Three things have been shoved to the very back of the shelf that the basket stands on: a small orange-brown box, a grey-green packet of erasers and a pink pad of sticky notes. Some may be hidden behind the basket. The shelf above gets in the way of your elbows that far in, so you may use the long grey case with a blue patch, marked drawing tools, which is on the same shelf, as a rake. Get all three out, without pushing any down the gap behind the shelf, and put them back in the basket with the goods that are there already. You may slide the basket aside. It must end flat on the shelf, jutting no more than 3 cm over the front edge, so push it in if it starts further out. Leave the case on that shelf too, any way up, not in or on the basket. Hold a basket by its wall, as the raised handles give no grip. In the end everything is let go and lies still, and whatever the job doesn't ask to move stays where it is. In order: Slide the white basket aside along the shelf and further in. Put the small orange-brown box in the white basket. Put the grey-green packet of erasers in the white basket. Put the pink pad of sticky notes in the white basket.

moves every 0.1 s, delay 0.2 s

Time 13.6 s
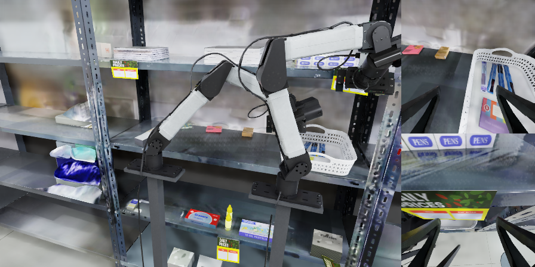C521 R624540451529555578594501465099 L588588500516544588599497483097

L511486520516491499500
L511486526514491499500
L511487535513490498500
L509489547511488496500
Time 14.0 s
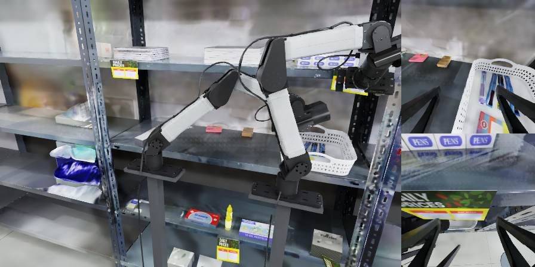C521 R624540451529555578594501465099 L593585504511531595599497490097

L508489554510488495500
L499493562508487495500
L490497566506487498500
L479503569503486500500
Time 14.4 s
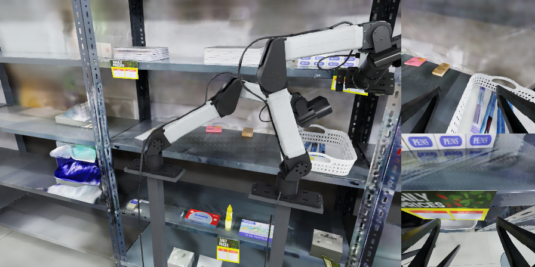C521 R624540451529555578594501465099 L597581521501522598599485502097

L472508569500487500500
L465517566494488502500
L461524562489491503500
L460536553482494501500
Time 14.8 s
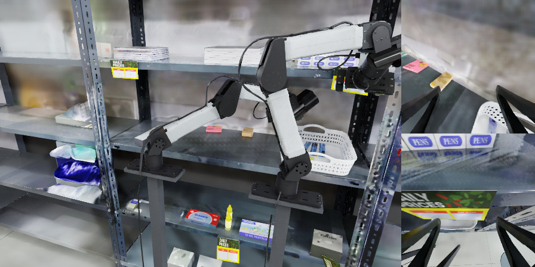C521 R624540451529555578594501465099 L589581542488522597597482516097

L459545546476496501500
L461543532471499500500
L467534524470500497500
L478524514472503495500
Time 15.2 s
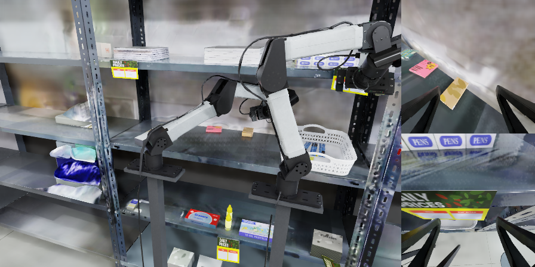C521 R624540451529555578594501465099 L572594563476542588595493529097

L488511509475505492500
L496503505480506491500
L499498503483507492500
L499505500488506497500
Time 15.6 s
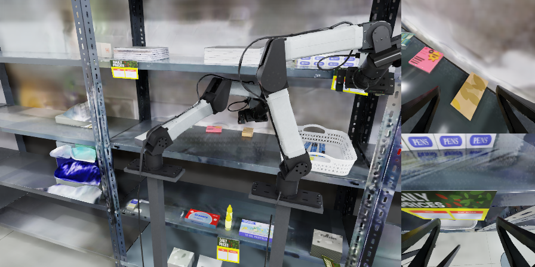C521 R624540451529555578594501465099 L563604566476564573595501531097

L498513497491504501500
L499508497495503502500
L499505498497502503500
L498504499498502503500
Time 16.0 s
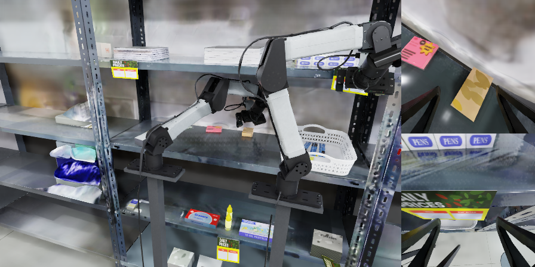C521 R624540451529555578594501465099 L562609566481574565596501528097

L500502501
L500503501
L500503502
L500503502
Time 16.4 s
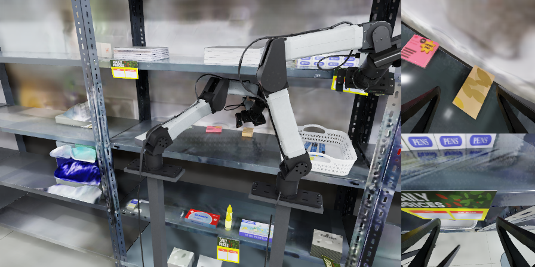C521 R624540451529555578594501465099 L562609566480575563596502527097

L500503501
L499503501
L499502501
hold
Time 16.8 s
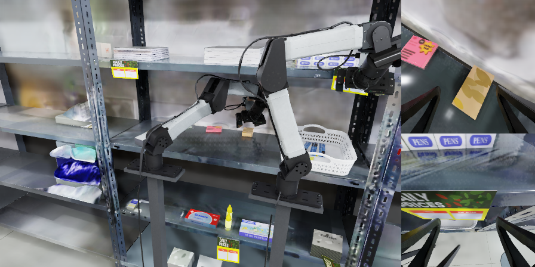C521 R624540451529555578594501465099 L562609566481575563597503526097

hold
hold
hold
L502504498502501500500
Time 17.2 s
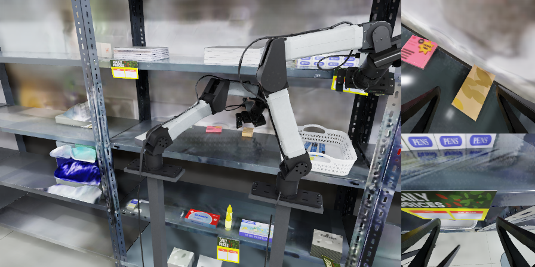C521 R624540451529555578594501465099 L562610566480575563597504526097

L506510495504501500500
L503518493502501502500
L502515493502501502500
L502514495
L501518493
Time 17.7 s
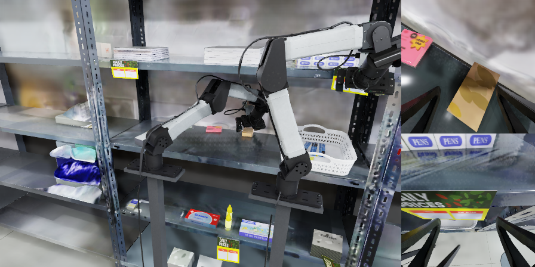C521 R624540451529555578594501465099 L562616566481575564597503526097

L501514493
L500513492
L500513491
L500513491
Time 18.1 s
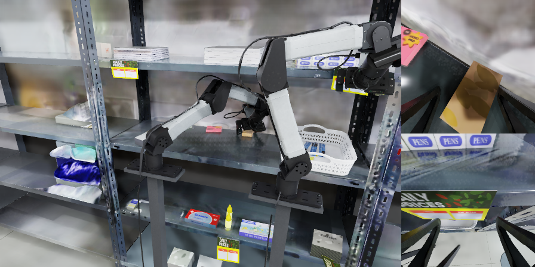C521 R624540451529555578594501465099 L563619567481573566597502526097

L500513490498501501500
L500513490498501501500
L499513490497501502500
L500513489496502501500
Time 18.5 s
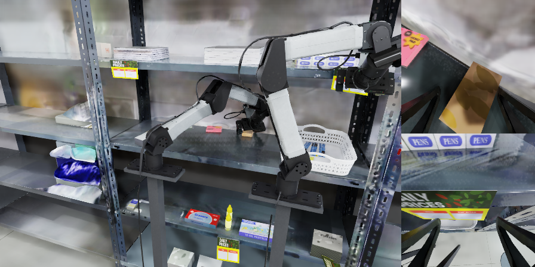C521 R624540451529555578594501465099 L563618567480571568596502526097

L501513489496502501500
L499513490496501501500
L499512491495501501500
L499512491495501501500
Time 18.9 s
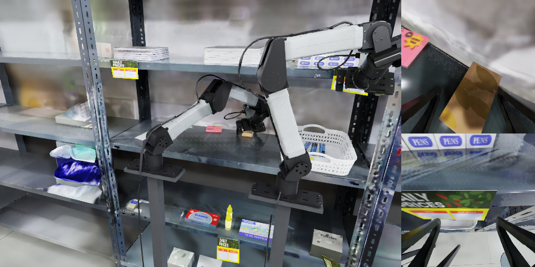C521 R624540451529555578594501465099 L563618567480570569597502526097

L500511492496501500500
L501511492496501500500
L501511493496501500500
L501511493496501500500
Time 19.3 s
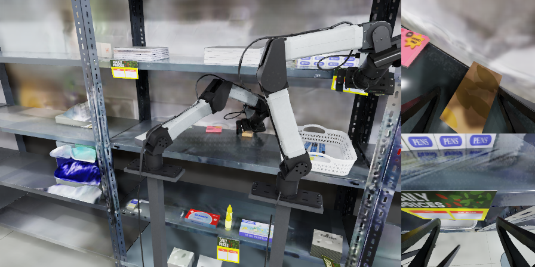C521 R624540451529555578594501465099 L563618567480570569597502526097

L501511493496501500500
L501511493496501500500
L501511494496501500500
L502511494496501500500
L502511494496501500500
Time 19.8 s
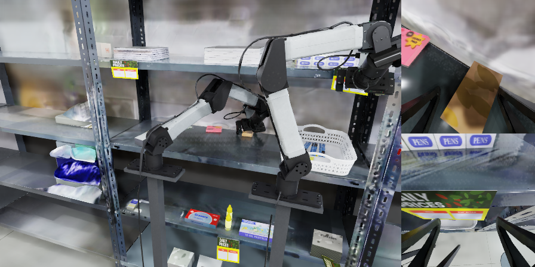C521 R624540451529555578594501465099 L562618567480570568597502526097

L502511494497501500500
L502511494497501500500
L501511494496501500460
L501511494496501500460
L502509494496501500460
L502509494496501500460
L502509495496501500460
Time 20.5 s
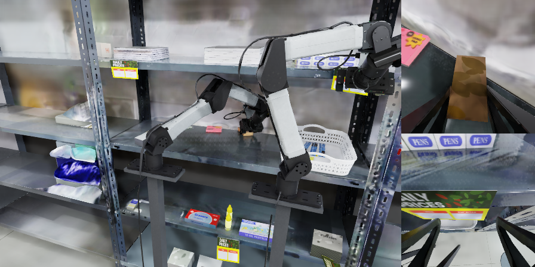C521 R624540451529555578594501465099 L563618567480570569597502526056

L502509495496501500460
L502509495497501500460
L502500495497501500490
L501491495496501500490
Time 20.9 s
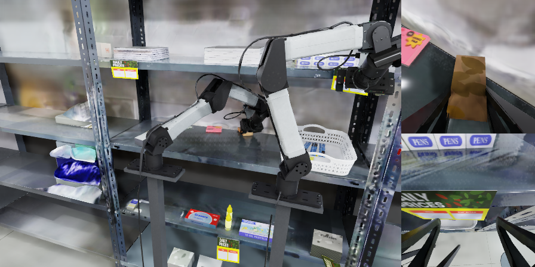C521 R624540451529555578594501465099 L562618567480570568597502526053

L502483496497501500490
L504476499
L506467505501501497490
L507459509504500496490
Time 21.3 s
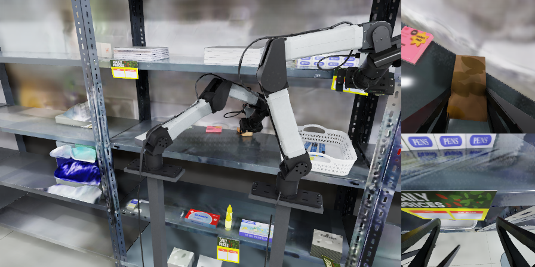C521 R624540451529555578594501465099 L561618564478573564596506526053

L508462513507500496490
L507466516509499496490
L505471515510499497490
L504473515510499498490
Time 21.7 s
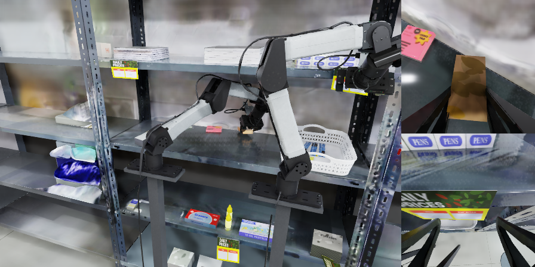C521 R624540451529555578594501465099 L562615562479578559597507524053

L502473514509499498490
L502474514510499498490
L501475513509499499490
L501477511508499499490
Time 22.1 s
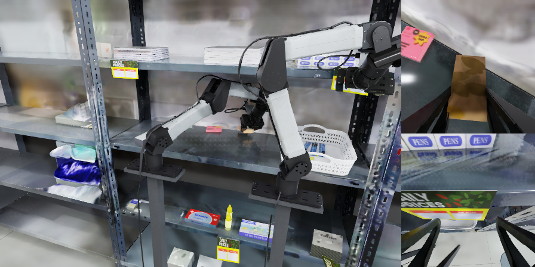C521 R624540451529555578594501465099 L562614562480578560597506523053

L500479508507499499490
L499487505504499500490
L499490502
L500491501
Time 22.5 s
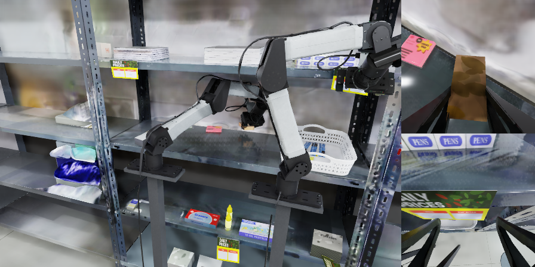C521 R624540451529555578594501465099 L563610565480574565597505524053

L500494500
L500494500
L501495500
L501495499
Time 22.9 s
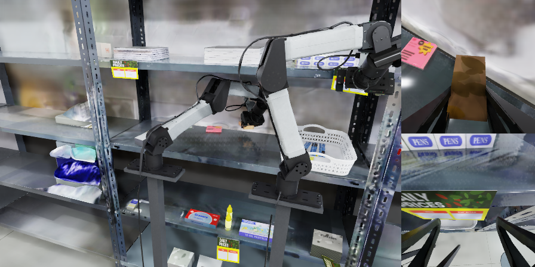C521 R624540451529555578594501465099 L563610565480573565597505524053

L501495500
L501495500
L501496500
L501498500
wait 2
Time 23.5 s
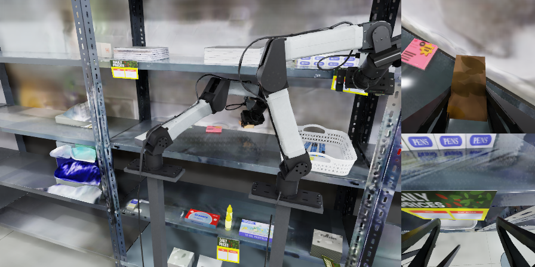C521 R624540451529555578594501465099 L563608565480573565597504524053

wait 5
L500502499
L500502499
L506499500505500501490
L513495500511500501490
L518488499518500503490
L522485495523501507490
L526474490527502510490
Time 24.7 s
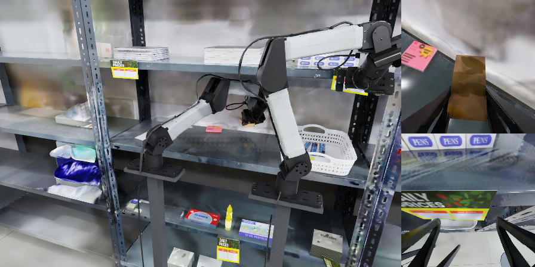C521 R624540451529555578594501465099 L565606566482570569597501525052

L528466490530502512490
L533449485530504510490
L537438478529506510490
L540451466522510512490
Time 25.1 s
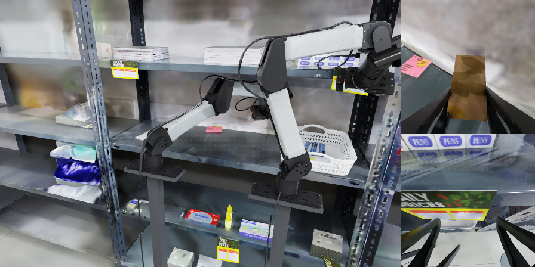C521 R624540451529555578594501465099 L577593564486547587598493519052

L543461456516512514490
L544482448509516517490
L548499446506519517490
L551517444502523517490
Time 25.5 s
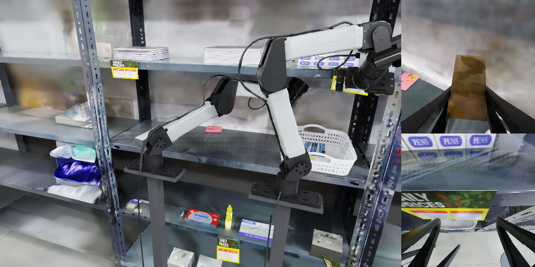C521 R624540451529555578594501465099 L595576553499524597599489504052

L552535443499525520490
L553546442496530519490
L556551442494533516490
L553563447491535516490
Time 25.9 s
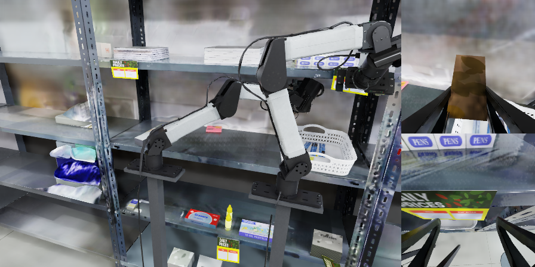C521 R624540451529555578594501465099 L610573534519521596598498481052

L549572452489537517490
L542581461488537517490
L537589466487537517490
L529589472487534516490
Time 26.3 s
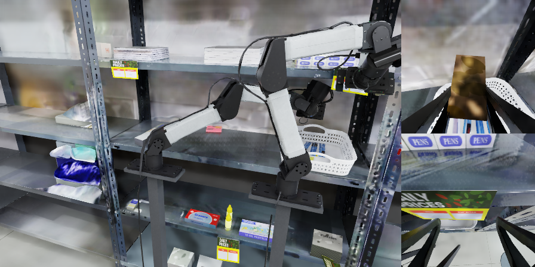C521 R624540451529555578594501465099 L625578518547529583587503450052

L523585476488532515490
L514579486489528513490
L507575494490524512490
L502568498492519511490
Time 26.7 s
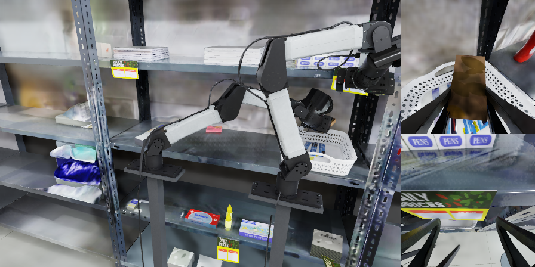C521 R624540451529555578594501465099 L633592509567543561566503425052

L501562496493516510490
L498557494495511510490
L496554493496508510490
L495550495497505509490
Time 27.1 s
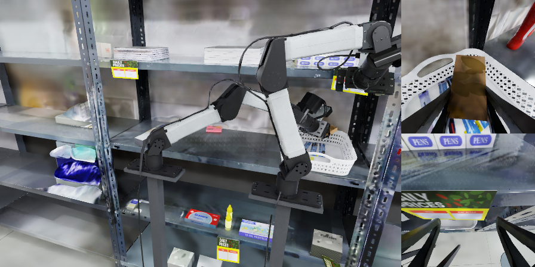C521 R624540451529555578594501465099 L635599509573549547554501416052

L494549497497504509490
L494549498497503509490
L494549499497503509490
L494547499498502508490
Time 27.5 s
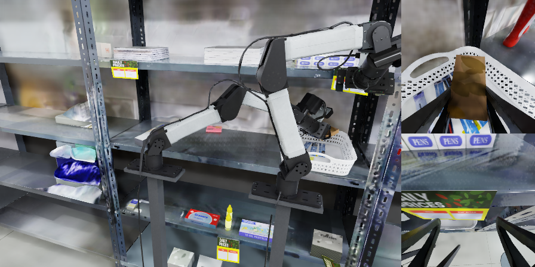C521 R624540451529555578594501465099 L635600508574551544551500414052

L494545500498502508490
L495539501498502507490
L496524501499501504490
L498509502
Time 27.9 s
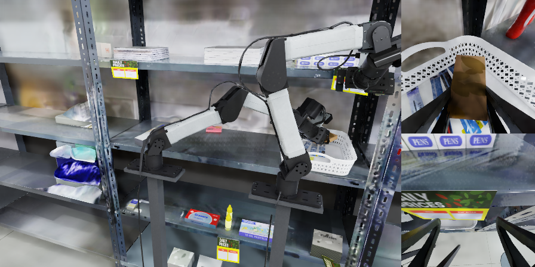C521 R624540451529555578594501465099 L634608507572555542549502413052

L500498501
L502494500
L502494500
L502494500
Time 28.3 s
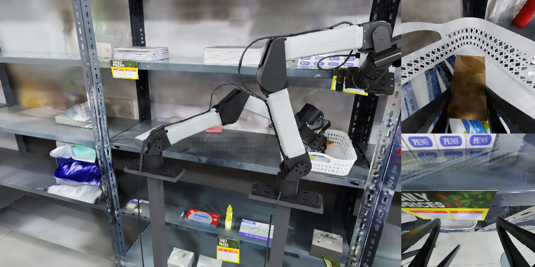C521 R624540451529555578594501465099 L633614507570558541548503413052

L502495500
L501495500
L501495500
L501496500
L501496500
L501496500
L501496500500500499521
L501496500500500499521
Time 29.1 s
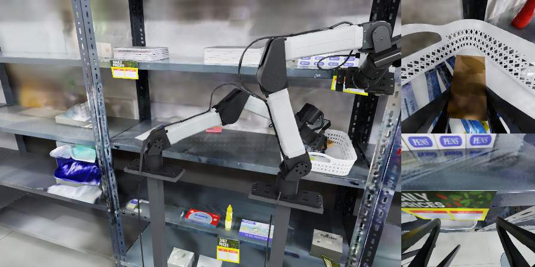C521 R624540451529555578594501465099 L633613507571558541549503413052

L501497500500500499517
L501497500
L500497500
L500500500
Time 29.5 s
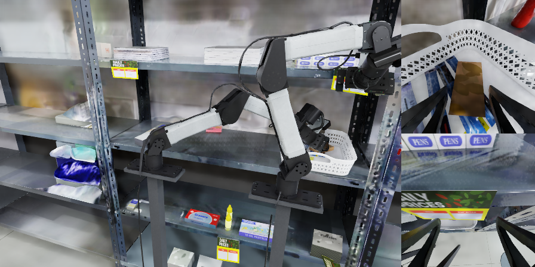C521 R624540451529555578594501465099 L633613507571558541549502413072

L500500500
hold
hold
hold
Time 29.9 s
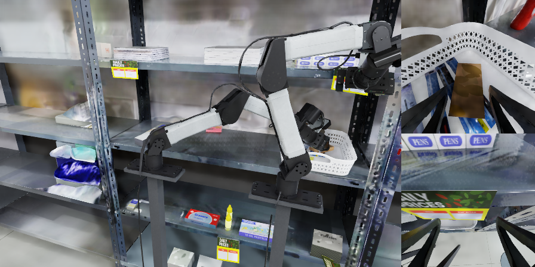C521 R624540451529555578594501465099 L633613508571557541549502413072

L504478500500505497500
L508453500500510494500
L510445500499517492500
L511438500499522490500
L509437497500526489500
L507443493500529490500
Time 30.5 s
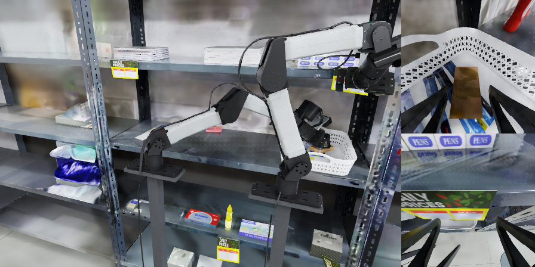C521 R624540451529555578594501465099 L635606508577555531538499408072

L504448489500532489500
L501451487500533489500
L495453487501533488526
L491452488501533487526
